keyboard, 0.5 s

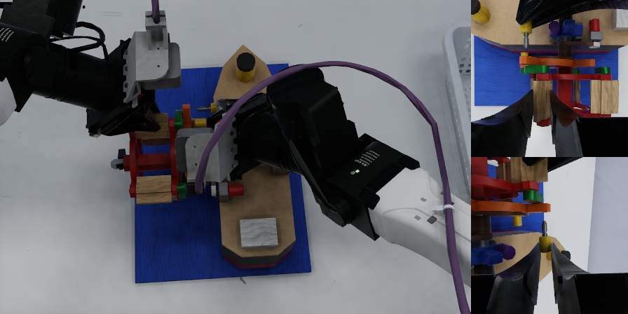R -11 696 340, -75 48 45, -6 -73 68, 12. L -96 682 325, 76 65 6, 7 1 -100, 17. Camera 860, 1 93 37, 100 -1 0

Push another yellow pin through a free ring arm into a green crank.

R> x12 L> x1
